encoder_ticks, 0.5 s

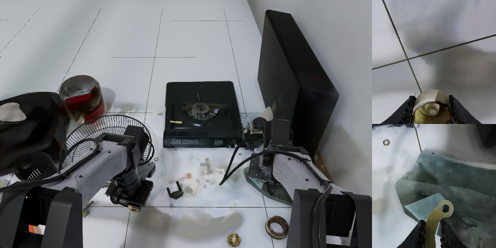R joints -2 80 46 -27 3 8, 326 -202 76, 48 -8 -88, -19 -98 -1, 16. L joints -7 76 47 -60 0 5, 203 154 63, 2 -1 -100, -22 -98 0, 31. Camera -146 -12 745, 70 5 -72, 8 -100 0
2029,2957,2569,1741,2086,2137,16,1966,2916,2586,1368,2052,2102,31

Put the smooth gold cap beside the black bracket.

2139,2932,2576,1725,2135,2195,1,1868,3036,2632,1429,2049,1970,21
